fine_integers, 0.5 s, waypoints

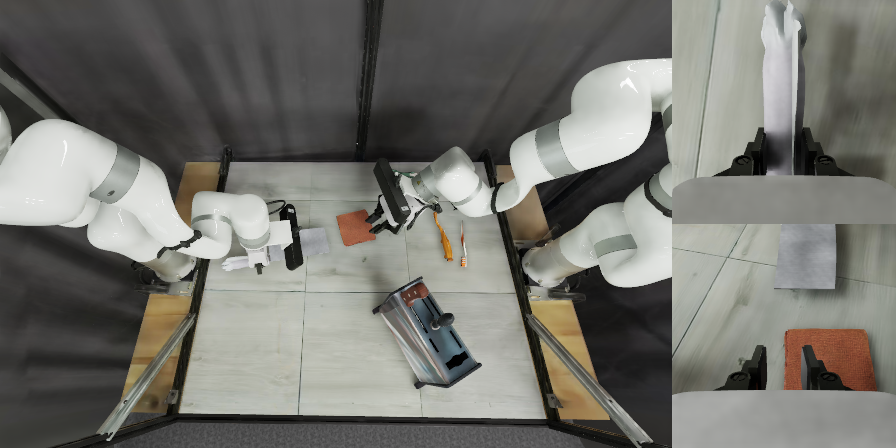R 92 -39 103, -24 64 -73, 96 28 -6, 27. L 6 288 45, -3 14 -99, 98 20 0, 27. Camera -276 66 880, 43 0 -90, 1 -100 0
9242,-3917,10271,-14917,-19486,-5170,2728,562,28779,4477,-19094,-23463,-1431,2699

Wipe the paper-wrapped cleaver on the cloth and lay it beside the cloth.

5302,-5786,23805,-13367,-20276,-4189,4643,-7412,29294,2950,-19522,-23071,-1509,0
